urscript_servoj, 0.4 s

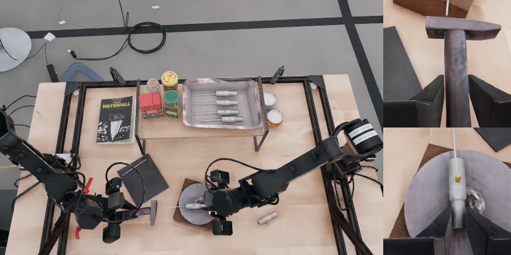R joints 20 108 63 -9 13 16, -116 -16 69, 2 62 -78, 100 -1 2, 12. L joints -44 72 16 8 -28 -42, -130 209 57, -6 -75 -65, -98 -8 18, 22. Camera -296 31 1046, 42 -1 -91, -3 -100 0
servoj([0.3509, 1.8763, 1.0989, -0.1530, 0.2345, 0.2743]) # right
rq_move(217) # right
servoj([-0.7601, 1.2506, 0.2739, 0.1369, -0.4844, -0.7316]) # left
rq_move(186) # left

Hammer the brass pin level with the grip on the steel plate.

rq_move(255) # right
servoj([-0.3682, 1.2222, 0.1831, 0.6292, 0.0046, -0.9885]) # left
rq_move(255) # left
